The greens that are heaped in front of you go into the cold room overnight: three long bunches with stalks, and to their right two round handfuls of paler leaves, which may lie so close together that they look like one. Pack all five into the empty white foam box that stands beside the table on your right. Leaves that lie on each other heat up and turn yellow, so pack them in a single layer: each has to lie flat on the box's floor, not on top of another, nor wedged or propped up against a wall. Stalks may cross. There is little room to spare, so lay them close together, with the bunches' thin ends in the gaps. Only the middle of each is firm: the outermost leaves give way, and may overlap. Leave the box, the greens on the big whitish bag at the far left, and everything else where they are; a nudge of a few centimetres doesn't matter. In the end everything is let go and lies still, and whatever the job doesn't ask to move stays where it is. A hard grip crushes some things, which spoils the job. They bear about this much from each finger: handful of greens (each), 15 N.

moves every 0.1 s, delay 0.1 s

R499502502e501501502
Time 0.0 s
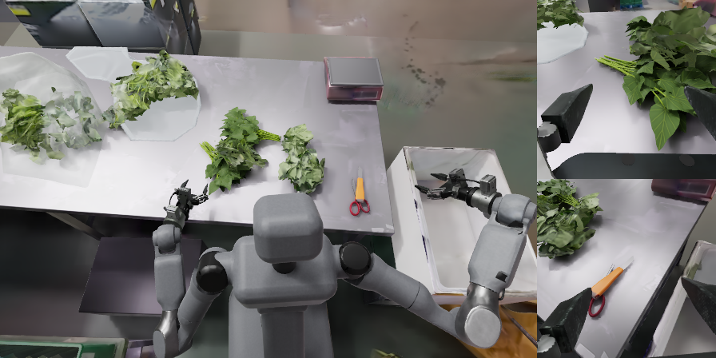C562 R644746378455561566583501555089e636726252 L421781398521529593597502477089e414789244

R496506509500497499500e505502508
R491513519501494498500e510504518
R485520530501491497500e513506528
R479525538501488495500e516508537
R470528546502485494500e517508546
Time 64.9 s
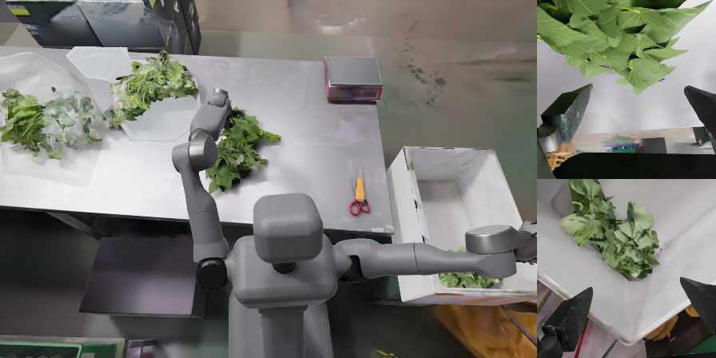C562 R722763311503600497563500577087e633680290 L454783489507585552402495521089e440683365

L500518504501499498500
L501516507
L500514503
L499512503
L499510505e491512504
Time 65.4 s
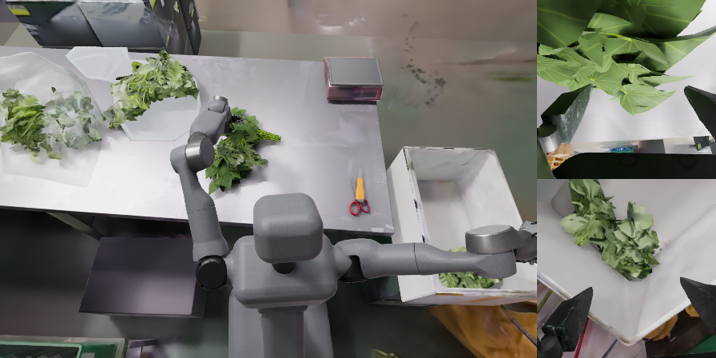C562 R722763311503600497563500577087e633680290 L452792490507585553402496521089e437690369

L500513504e490514504
L503507502
L502504502
L500505503
L501507502
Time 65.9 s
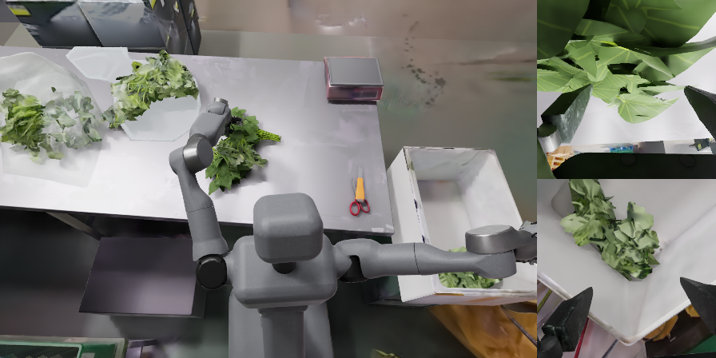C562 R722763311503600497563500577087e633680290 L452797492507585553402496521089e435694370

L502507503
L502506503e494509502
L501505503e493508501
L501503501
hold
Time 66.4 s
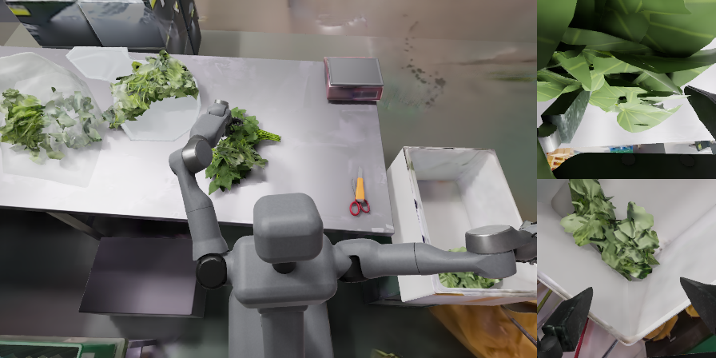C562 R722763311503600497563500577087e633680290 L452800493507584553402496521089e433697371

hold
hold
L501501499500500499495
L501501499500500499495
L500501500500500500489
L500500500500500500489
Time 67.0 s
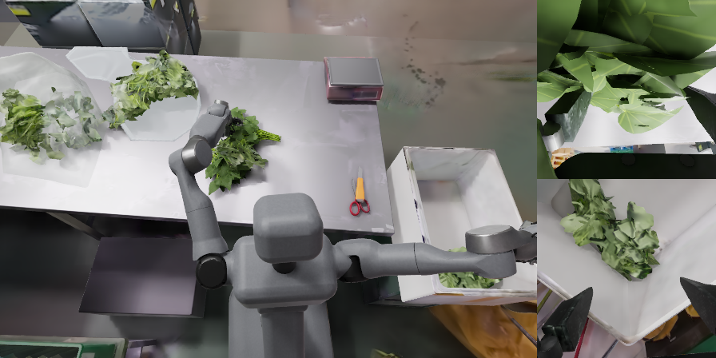C562 R722763311503600497563500577087e633680290 L452800493508584553402496521084e433698371

L499500500500500500489
L499501500500500500489
L498501500500500500489
L498501499500500501489
L498501499500499501489
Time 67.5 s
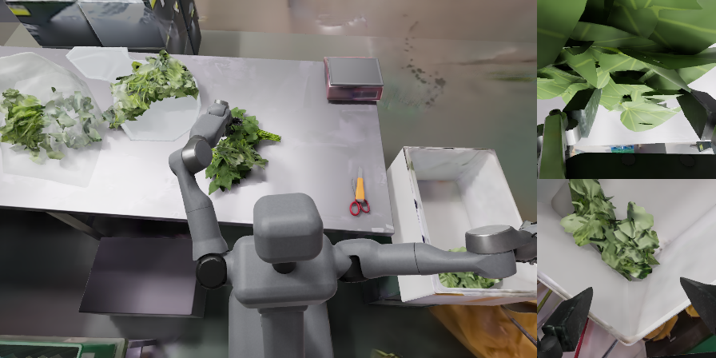C562 R722763311503600497563500577087e633680290 L453799493509584553402497521069e433698371

L498501499499500500489
L500502499499500500489
L500502499500500500489
L501502499500500500489
L502502498499500500489
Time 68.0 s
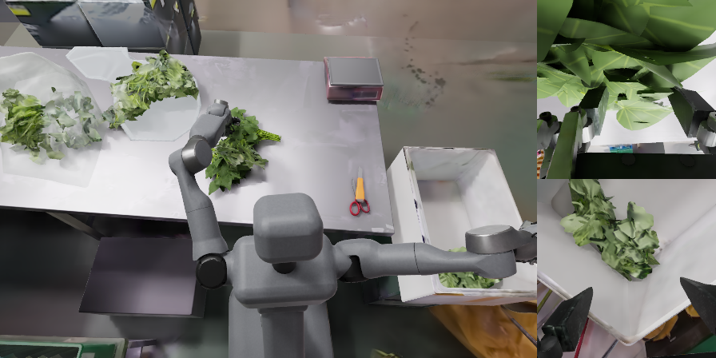C562 R722763311503600497563500577087e633680290 L452799493508584554402496520053e433698371

L503501498499500500489
L503501499499500499489
L503501499500500499489
L502502499500500499495
L502501499500500500495
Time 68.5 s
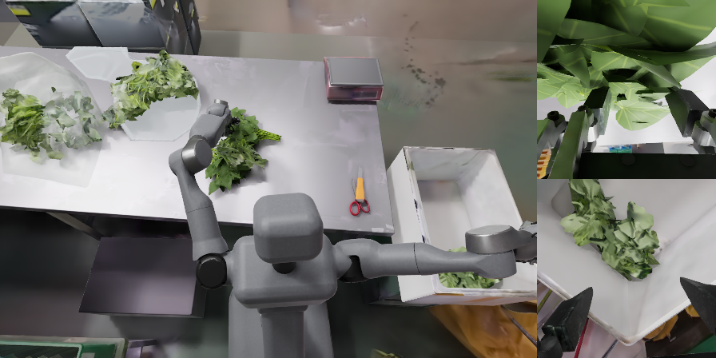C562 R722763311503600497563500577087e633680290 L452799493507584554402496520050e433698371

L502501499500501500495
L502501499500501500505
L502501499
L502501499
L502501499
L502501499
L502501499
L502501499
L502501499
L502501499
L502501499
L502501499
L502501499
L502500499
L502498499
L502487499
L502476499
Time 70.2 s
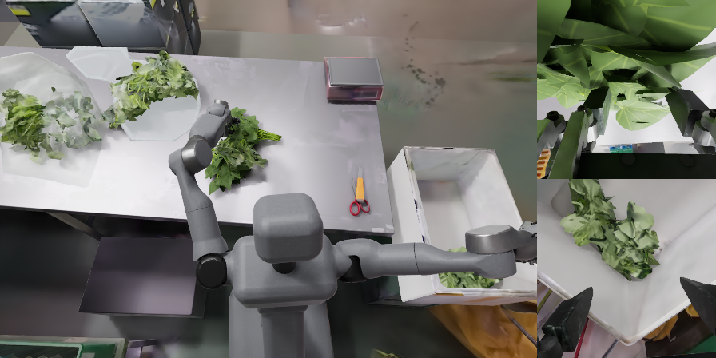C562 R722763311503600497563500577087e633680290 L452799493508584553402496521051e432697370

L501464503506500497500
L499455508514499495500
L498455506516499495500
L503459503516500494500
L504472503510501496500e480492486
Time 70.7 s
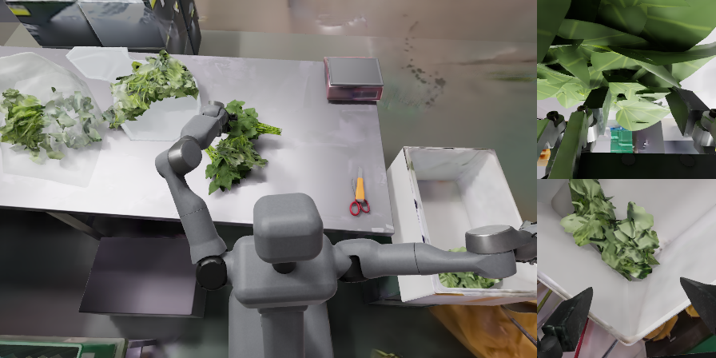C562 R722763311503600497563500577087e633680290 L452785492512575565402499520051e426689364

L501485502504500499500e490499494
L502489505
L501490506
L500489507
L500488506
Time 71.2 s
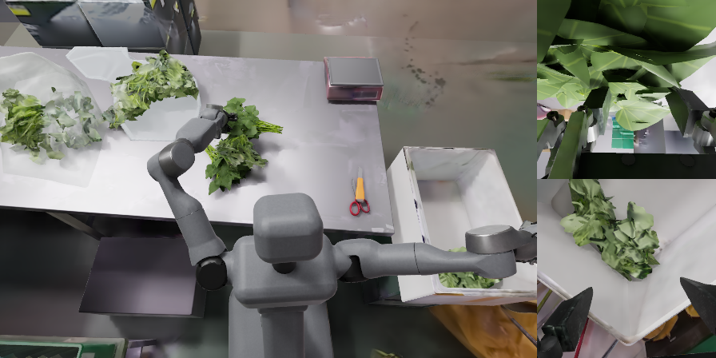C562 R722763311503600497563500577087e633680290 L452782492514572568402500520051e422687362

L499491505
L499494503
L499497502
L500498501
hold
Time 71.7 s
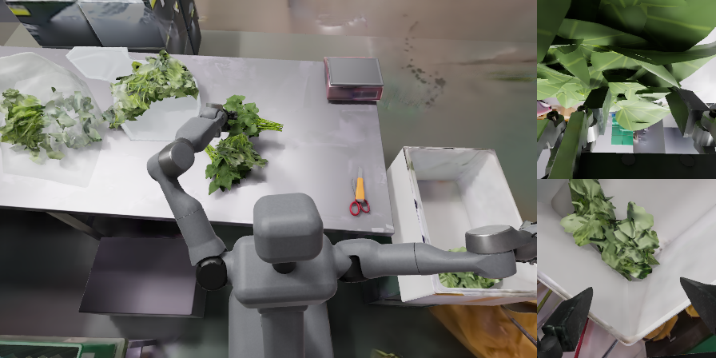C562 R722763311503600497563500577087e633680290 L452780493514571569402500520051e422687361

hold
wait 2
L513500494
L526500489
L537501485
L538502483
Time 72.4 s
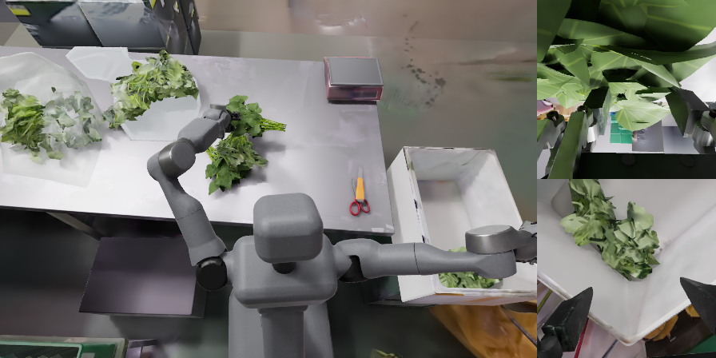C562 R722763311503600497563500577087e633680290 L460779490514570570402500519051e423685361

L535502484
L535502484
L535502484e502499500
L537501483e501501501
L526502488
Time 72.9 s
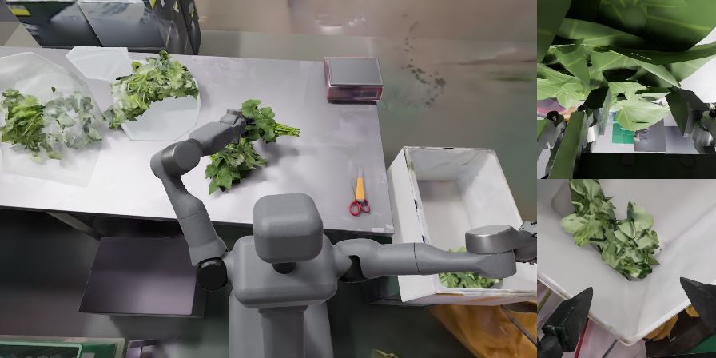C562 R722763311503600497563500577087e633680290 L476779482513570570402500519051e427682360

L525503488
L528502487
L538501484
L526501488e499506504
L524501489e497508504
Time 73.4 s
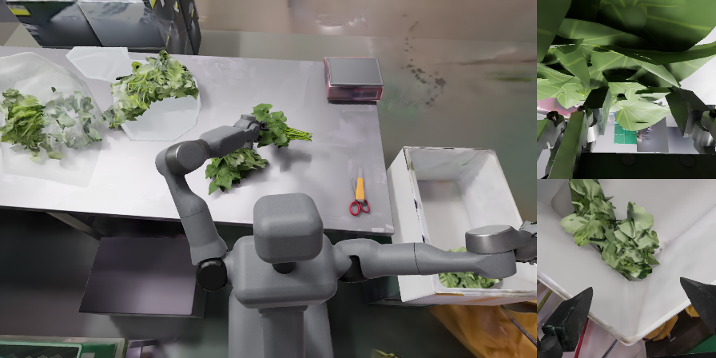C562 R722763311503600497563500577087e633680290 L488779476514570570402500519051e430681361

L529503486
L539504483
L526503488
L523503489e501509506
L527504487e502512509
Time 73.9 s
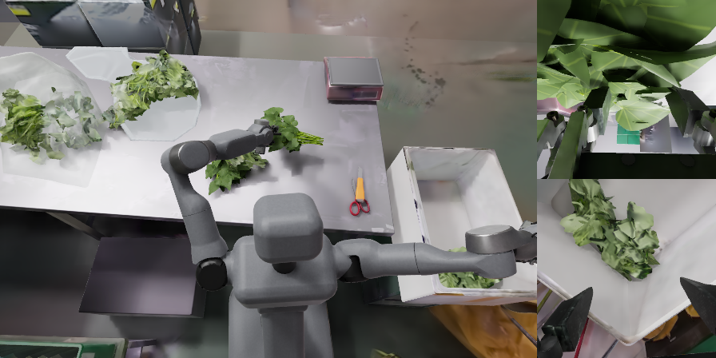C562 R722763311503600497563500577087e633680290 L501779470514571570402500519051e433683363

L538507483
L526506488
L521512490
L522520490e504521513
L524522487e502525514
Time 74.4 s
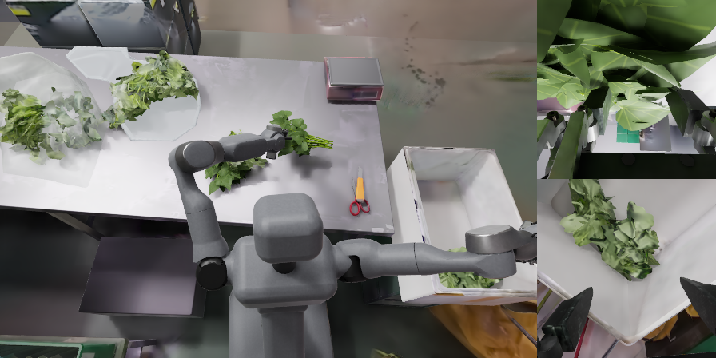C562 R722763311503600497563500577087e633680290 L513782465513570570402500519051e437686366

L514524492
L505523498
L501524499
L499516499e492521507
L499512499e489523506
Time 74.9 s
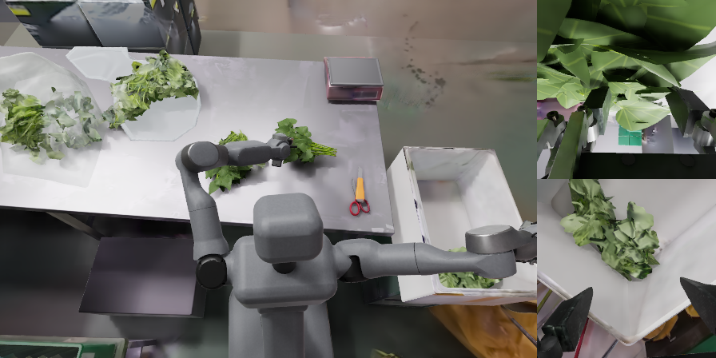C562 R722763311503600497563500577087e633680290 L517793462514570570402500520051e437696371

L501513498
L502513498
L501508500
L500508500e494516503
L500509500e492519504
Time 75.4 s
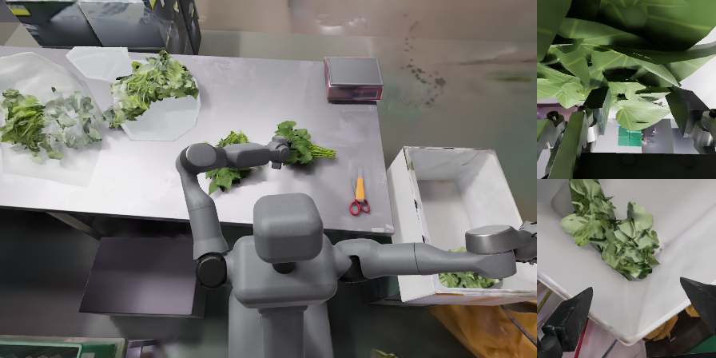C562 R722763311503600497563500577087e633680290 L517796462514570570402500520051e435702373

L501511498
L502509499
L501506500
L501504499e496510501
L500502499e496509501
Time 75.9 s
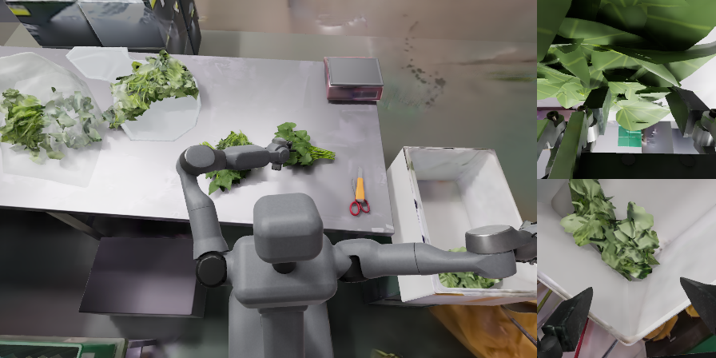C562 R722763311503600497563500577087e633680290 L517799462514570570402500519051e434707374

L501502498
L501502499
L501502499
L500502499
hold
hold
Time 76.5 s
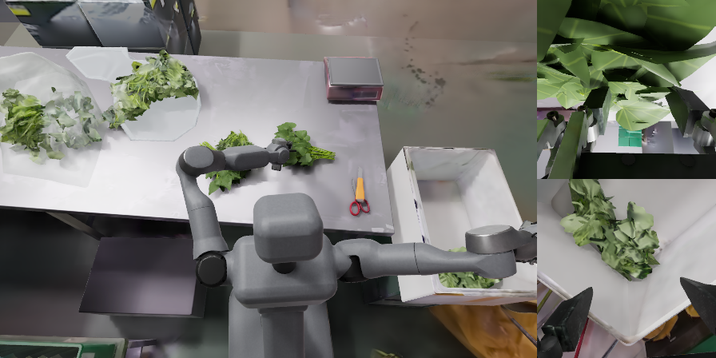C562 R722763311503600497563500577087e633680290 L517800462514571569402500520051e433709375

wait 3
L500500499500500500522
L500500500500500500522
L500500500500500500516
L500500500500500500506
hold
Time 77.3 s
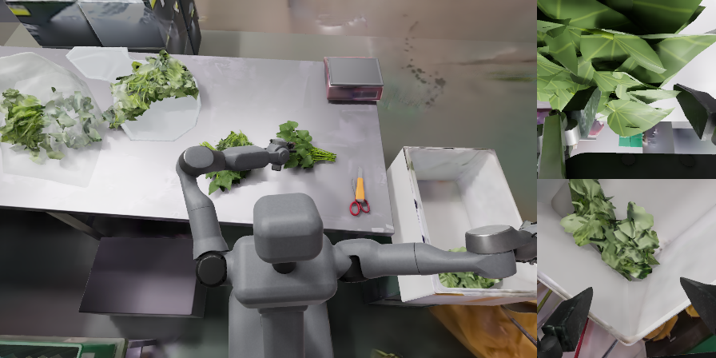C562 R722763311503600497563500577087e633680290 L518800462514571569402500520071e433709375

hold
hold
hold
L500488500
L500477500
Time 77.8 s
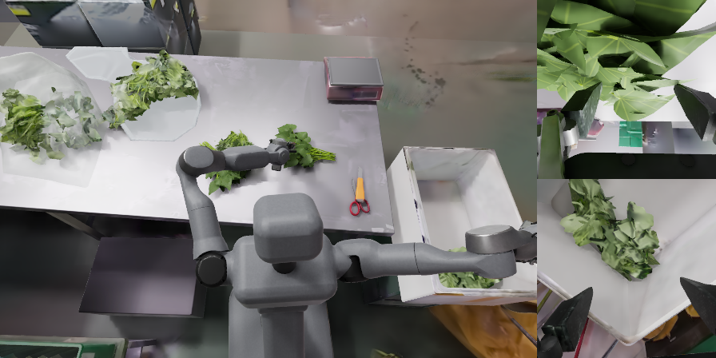C562 R722763311503600497563500577087e633680290 L517800462514571569402500520072e432708374

L501463501
L501458500
L501451500501500500517e492484492
L501449500501500500517e492484491
L503449499500501499512
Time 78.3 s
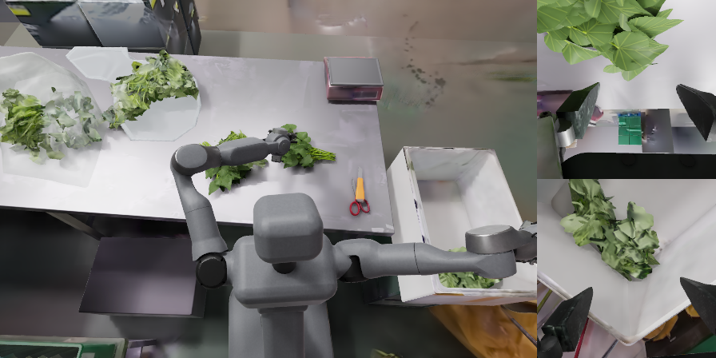C562 R722763311503600497563500577087e633680290 L517778462514571569402500520084e430700371

L502448500
L500467502
L500488502
L499502499
L499502499
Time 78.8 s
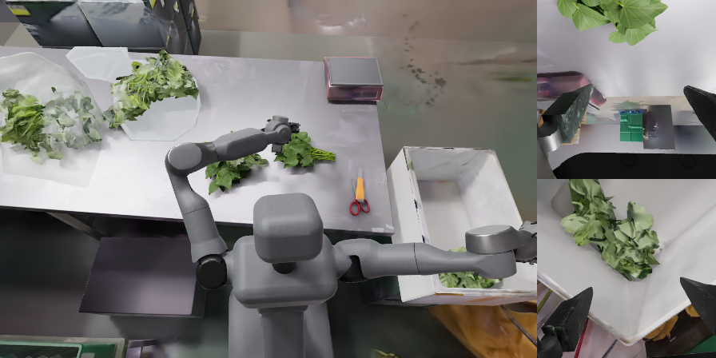C562 R722763311503600497563500577087e633680290 L518765462515570569402500520088e428694368

L499502499
L500502499
L500502499
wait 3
L498500500500499500500e499500500
L491499501499498498500e494499497
L481498502499496496500e486499493
L468495504499493494500e478498489
L460494503499491492500e472498485
L452493502499489490500e466499480
